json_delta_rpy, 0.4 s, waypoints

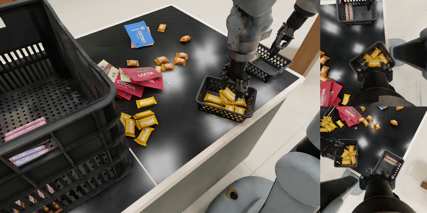R 344 -204 137, 18 11 -98, 50 -87 -1, 43. L 326 16 70, -1 -10 -100, -100 7 1, 58. Camera 51 535 626, 52 -39 -76, -60 -80 0

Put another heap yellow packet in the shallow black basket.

{"right": {"position": {"x": -0.1, "y": 0.1, "z": 0.0}}, "left": {"position": {"x": -10.9, "y": -20.6, "z": -30.2}, "rotation": {"roll": -0.3, "pitch": -0.3, "yaw": -7.0}, "grip": 0.45}}
